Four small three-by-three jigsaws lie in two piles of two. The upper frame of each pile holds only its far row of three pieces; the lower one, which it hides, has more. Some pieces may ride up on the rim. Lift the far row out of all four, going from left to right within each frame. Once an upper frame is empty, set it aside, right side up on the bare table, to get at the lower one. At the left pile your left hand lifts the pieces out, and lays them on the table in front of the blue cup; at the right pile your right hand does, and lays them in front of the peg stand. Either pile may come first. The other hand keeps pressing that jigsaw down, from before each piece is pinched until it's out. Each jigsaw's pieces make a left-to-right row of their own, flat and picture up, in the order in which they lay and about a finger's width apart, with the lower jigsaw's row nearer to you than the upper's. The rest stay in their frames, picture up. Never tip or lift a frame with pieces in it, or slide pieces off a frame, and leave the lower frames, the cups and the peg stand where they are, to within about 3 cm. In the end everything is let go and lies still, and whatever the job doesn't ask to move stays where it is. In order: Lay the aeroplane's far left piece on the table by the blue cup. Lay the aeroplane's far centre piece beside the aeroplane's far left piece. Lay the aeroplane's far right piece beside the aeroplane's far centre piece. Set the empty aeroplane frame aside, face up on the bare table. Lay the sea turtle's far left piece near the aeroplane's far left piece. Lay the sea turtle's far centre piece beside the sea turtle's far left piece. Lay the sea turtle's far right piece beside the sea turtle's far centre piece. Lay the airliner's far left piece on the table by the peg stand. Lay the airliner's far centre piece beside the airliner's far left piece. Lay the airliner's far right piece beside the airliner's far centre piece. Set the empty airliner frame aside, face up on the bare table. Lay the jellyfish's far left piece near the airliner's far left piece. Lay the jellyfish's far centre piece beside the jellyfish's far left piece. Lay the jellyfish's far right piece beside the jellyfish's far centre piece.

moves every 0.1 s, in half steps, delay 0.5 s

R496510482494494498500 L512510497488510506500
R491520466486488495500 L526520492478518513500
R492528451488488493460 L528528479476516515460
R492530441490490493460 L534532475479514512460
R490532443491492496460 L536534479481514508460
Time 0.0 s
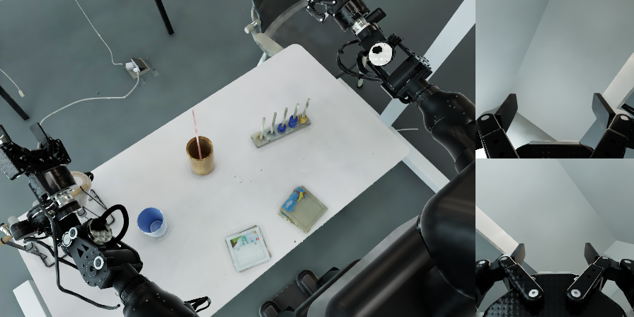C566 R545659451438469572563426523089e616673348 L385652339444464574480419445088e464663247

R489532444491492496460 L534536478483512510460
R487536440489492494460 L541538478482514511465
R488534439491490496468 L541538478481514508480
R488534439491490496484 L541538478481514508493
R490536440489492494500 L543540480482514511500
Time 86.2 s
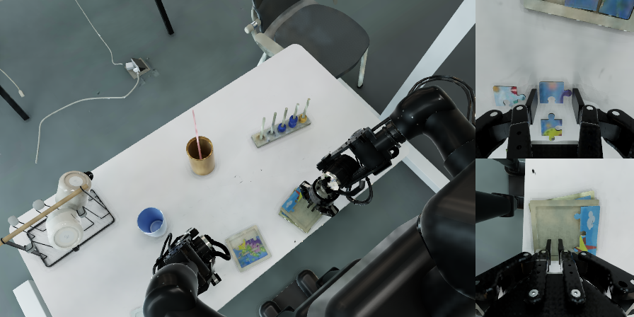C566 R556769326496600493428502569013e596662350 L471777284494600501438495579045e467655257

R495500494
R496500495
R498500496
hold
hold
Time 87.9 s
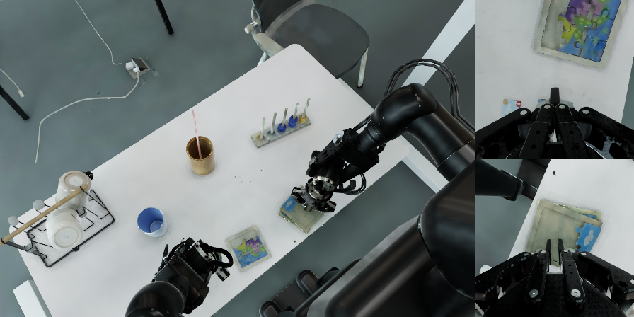C566 R552769326502600491407505538013e581653345 L481767289508598518432492573000e462649249

R483502502498470499500 L576500525515494484500
R484504501498470499500 L575502524514494485500
R484504501499470502500 L574504521514494485500
R486506499497470500500 L576504522515494484500e511550496
R489506502497470500500 L576506522512494484500e515554496
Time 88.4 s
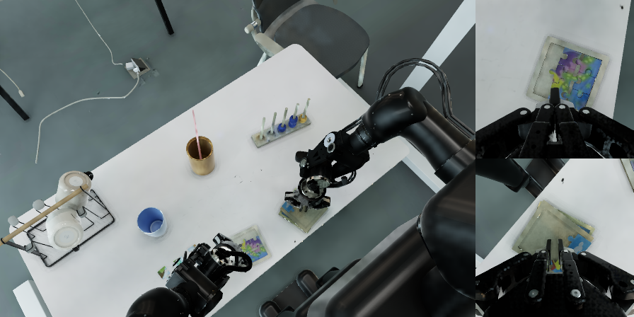C566 R548768326504599489401505510013e576652342 L497764297518593533426491566000e461653247

R490508503497470500500 L574508521512494484500
R493510500497470500500 L575510524514494485500
R493510500498472499500 L575510524514492485500
R496508499497472500500 L576510525515494484500
R496508502497470500500 L575514524515494484500
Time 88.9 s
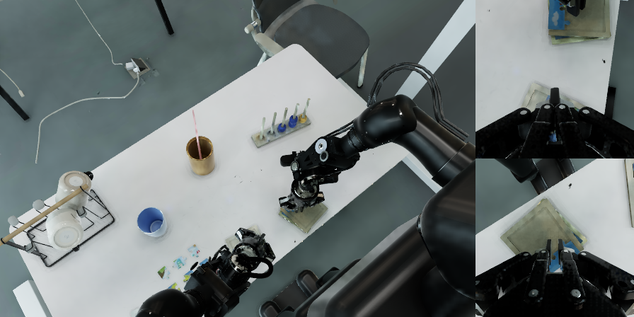C566 R544769326507599488402505482013e571653338 L515764304527584547421491560000e464663247

R499508502497470500500 L572518524514494485500
R496508499497474500500 L568516519511494486500
R498506499500484500500 L549512512507496490500
R497504500500484500500 L537512510507496490500
R498504499497482500500 L533514512509496492500
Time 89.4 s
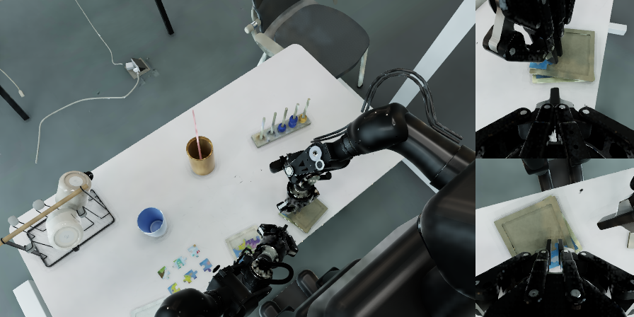C566 R542771326511599488411504455013e569655335 L532765311533573560416494554000e470676248

R497504500497484500500 L533514510508496493500e530540483
R497502500500490500500 L525510506505498494500e522532481
R498502499499488502500 L517514500504496491500
R500504500497484500500 L512514501507496490500
R500504500498484499500 L512516501508496493500
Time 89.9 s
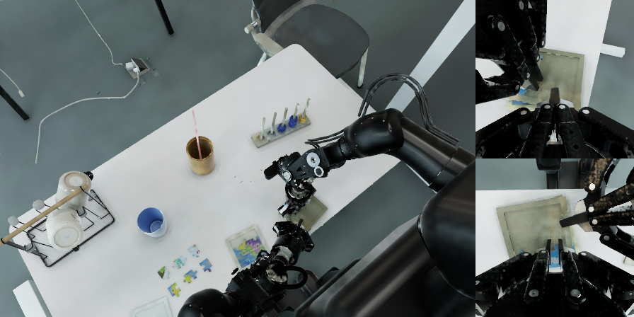C566 R541773327513598489422504438013e567657334 L544769316537563568413497550000e478687248

R497502500500488500500 L510512500506496495500
R498506499 L510510497
R498508499 L506510499
R500510500 L503510500
R500508500 L503508500e506510485
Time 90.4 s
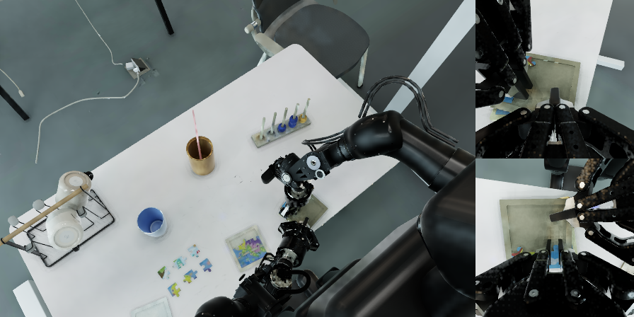C566 R541774327515598489431503427013e568659334 L548771318539555574412499547000e484693245

R500506500 L504504498e505510484
R500504500 L500506497
L498504499
L498504499
L498504499
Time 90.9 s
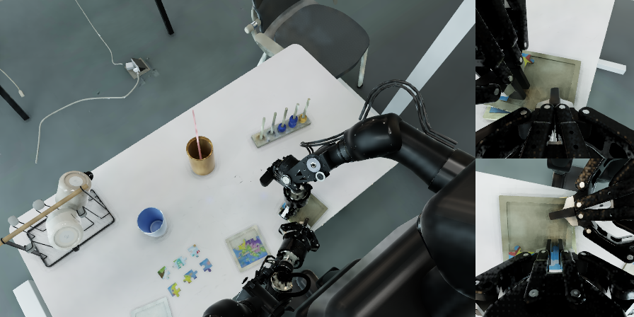C566 R541775327515598490434503425013e569661334 L549773318539553576411499546000e487696243

hold
hold
R500502500499502502494
R500502500499502502494
hold
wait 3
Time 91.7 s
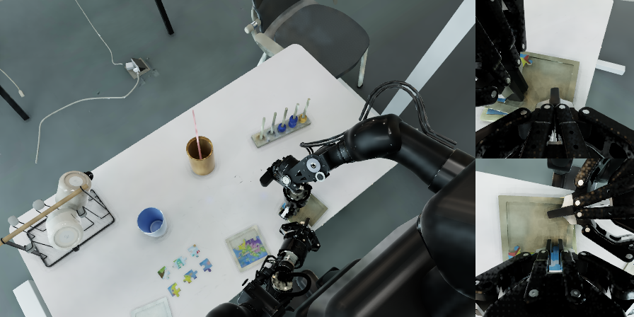C566 R541775326515598490434502425012e569662334 L549774318539553576411500546000e487697242

R499498502
R499496502
R499486502
R499478502
R506480525500504500500
R512486547500506500500
R519494562501508498500
R520498567503508500500
R520502567502508501500
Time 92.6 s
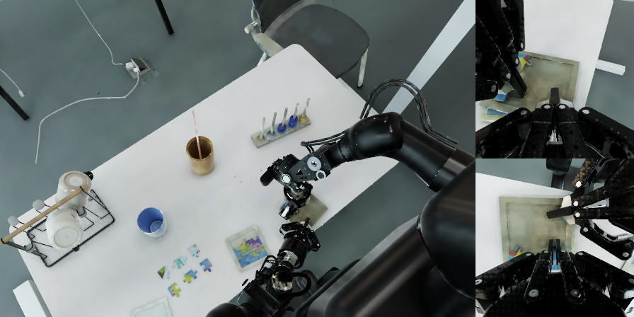C566 R541774326515598489434502425007e570660335 L549774318539553576411500546000e487697242

R521504566500510500500
R522506567500510500500
R522508567502508501500
R520508563503508500500
R518508553501508498500
